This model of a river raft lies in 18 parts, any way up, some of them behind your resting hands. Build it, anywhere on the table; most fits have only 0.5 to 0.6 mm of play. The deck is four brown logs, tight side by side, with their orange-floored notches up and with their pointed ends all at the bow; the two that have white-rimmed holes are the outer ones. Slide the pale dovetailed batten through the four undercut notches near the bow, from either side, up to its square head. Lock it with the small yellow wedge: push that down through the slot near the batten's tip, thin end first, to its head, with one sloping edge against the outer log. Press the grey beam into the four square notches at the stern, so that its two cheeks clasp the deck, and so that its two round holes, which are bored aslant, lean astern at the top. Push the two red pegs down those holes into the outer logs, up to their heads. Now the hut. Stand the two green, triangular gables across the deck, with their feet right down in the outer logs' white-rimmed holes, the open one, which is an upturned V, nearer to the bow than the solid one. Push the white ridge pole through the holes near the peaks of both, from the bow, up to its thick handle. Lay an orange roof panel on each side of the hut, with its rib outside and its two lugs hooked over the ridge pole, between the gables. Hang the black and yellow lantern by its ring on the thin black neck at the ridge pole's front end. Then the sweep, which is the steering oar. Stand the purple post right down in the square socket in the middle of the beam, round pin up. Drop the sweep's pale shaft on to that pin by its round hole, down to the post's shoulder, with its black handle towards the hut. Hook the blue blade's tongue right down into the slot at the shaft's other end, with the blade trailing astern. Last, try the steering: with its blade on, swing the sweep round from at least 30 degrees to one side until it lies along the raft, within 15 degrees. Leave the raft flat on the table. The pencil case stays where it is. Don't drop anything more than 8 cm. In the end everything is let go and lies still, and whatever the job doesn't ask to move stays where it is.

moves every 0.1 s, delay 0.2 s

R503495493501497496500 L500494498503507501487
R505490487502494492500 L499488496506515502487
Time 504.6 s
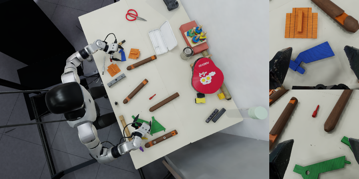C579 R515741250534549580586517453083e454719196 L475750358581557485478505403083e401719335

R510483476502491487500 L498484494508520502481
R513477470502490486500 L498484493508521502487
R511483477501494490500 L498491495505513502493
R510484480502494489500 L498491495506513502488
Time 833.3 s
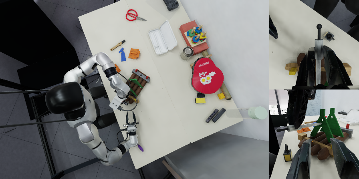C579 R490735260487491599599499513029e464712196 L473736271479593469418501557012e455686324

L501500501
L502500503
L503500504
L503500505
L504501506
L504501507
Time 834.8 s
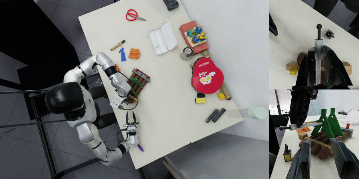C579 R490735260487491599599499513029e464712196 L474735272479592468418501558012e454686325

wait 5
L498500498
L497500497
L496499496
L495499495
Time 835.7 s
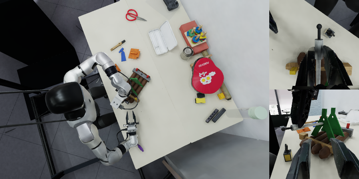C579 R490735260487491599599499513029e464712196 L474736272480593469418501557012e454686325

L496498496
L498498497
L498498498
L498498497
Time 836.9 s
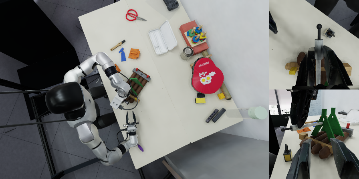C579 R490735260487491599599499513029e464712196 L474736272480593469417501556012e454686325

hold
L501500501
L502500503
L503500504
L504500506
L504501506
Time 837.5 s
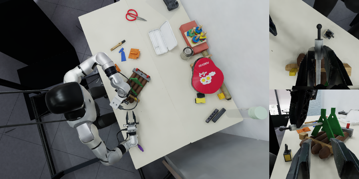C579 R490735260487491599599499513029e464712196 L473735272479593469418501558012e454686325

L504501506
L504502505
L504502505
L504502505
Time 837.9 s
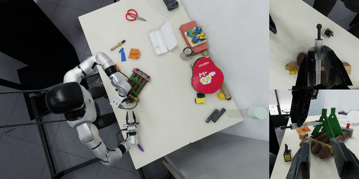C579 R490735260487491599599499513029e464712196 L473735273478592468419501559012e454686325

L504502505
L504502504
L504502504
L504502504
L503501503
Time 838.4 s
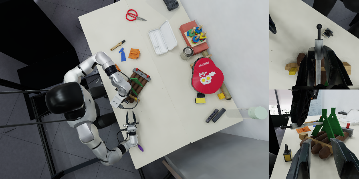C579 R490735260487491599599499513029e464712196 L474735273478592468419501558012e454686325

L501501502
hold
hold
hold
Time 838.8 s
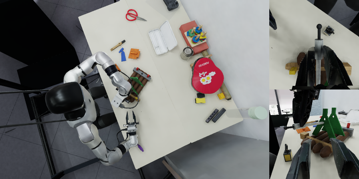C579 R490735260487491599599499513029e464712196 L475736274479593468418501557012e454686326

hold
L500500500
hold
L499500499
L499500497
L498500496
L497499495499500501490
L497499496
L498499498
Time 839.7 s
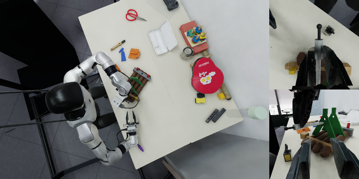C579 R490735260487491599599499513029e464712196 L475736274480593469417501556012e454686325

L499499498
L499499498e500495499
L499499498e500495499
L498499497
L499498498
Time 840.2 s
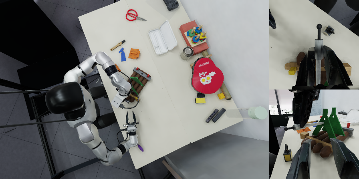C579 R490735260487491599599499513029e464712196 L475736274480593469418501557012e454686325

L499498498
L499498498
L499498498
L499499498
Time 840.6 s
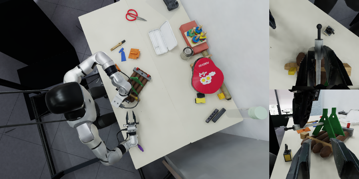C579 R490735260487491599599499513029e464712196 L474736274479593468417501556012e454685325

hold
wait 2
L499499499502501498490
L499499499505501497490
L499499500507501496490
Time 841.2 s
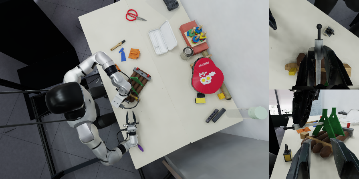C579 R490735260487491599599499513029e464712196 L475736273480593468417501556012e454684325

L499500501507500496490
L499501501505500497490
L500502501503500498490
L501502501
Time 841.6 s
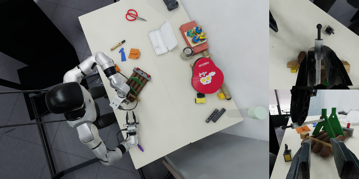C579 R490735260487491599599499513029e464712196 L474735273483595475418501558012e455682324

L502502502
L502501502
L502501502
L501501501
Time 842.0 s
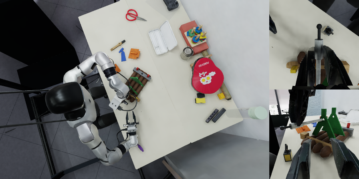C579 R490735260487491599599499513029e464712196 L473735273483595475418501558012e455682323

hold
hold
hold
hold
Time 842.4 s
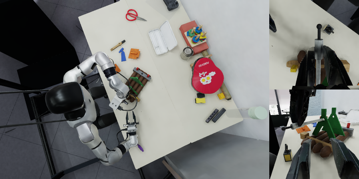C579 R490735260487491599599499513029e464712196 L474735273484596476418501558012e455682323

L501500502
L502500503
L503500504
L504500505
L504500505
L504500505499499501490
L503500504
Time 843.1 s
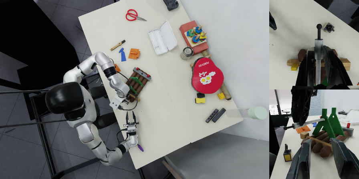C579 R490735260487491599599499513029e464712196 L475735274484596476419501558012e454682324

L502500503
hold
hold
hold
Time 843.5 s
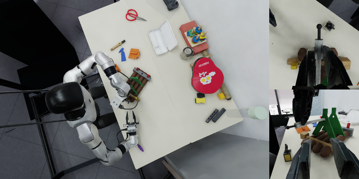C579 R490735260487491599599499513029e464712196 L475735275484596476419501558012e454682324

L504501506
L507501510
L509501513
L509501513
L509501513
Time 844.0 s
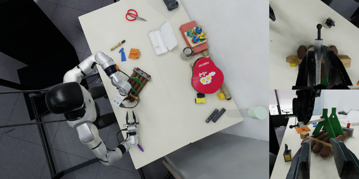C579 R490735260487491599599499513029e464712196 L477735278484595475418501557012e454683325

L509501513501500499490
L509501513
L508501511
L506500509e499494499
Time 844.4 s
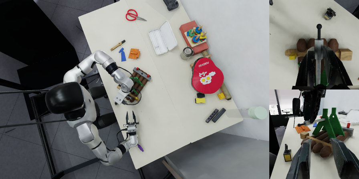C579 R490735260487491599599499513029e464712196 L480736282484596476418501557012e453683326

L505500508e500493499
L504500506
L504499505
L504499505
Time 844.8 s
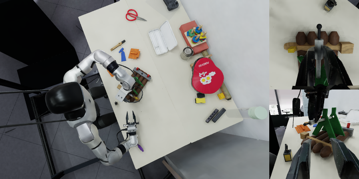C579 R490735260487491599599499513029e464712196 L482736285485596477418501558012e453682326

L503500504501500500490
L502501502503500498490
hold
hold
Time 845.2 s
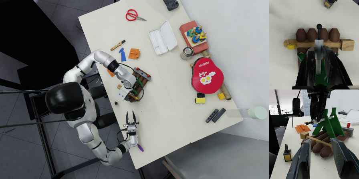C579 R490735260487491599599499513029e464712196 L483736287485596478418501558012e453682326

hold
hold
hold
L501500500
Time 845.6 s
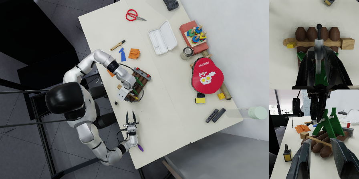C579 R490735260487491599599499513029e464712196 L483736287486597479418501558012e453682326

L502500502
L503500504
L504500505499499500490
L504500505
L504500506
L505500506e500496499
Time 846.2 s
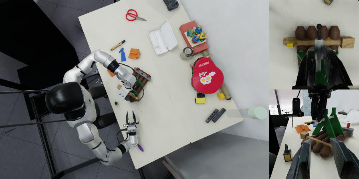C579 R490735260487491599599499513029e464712196 L484736288486597479419500558012e453681326

L505501507e500495499
L503501504
hold
hold
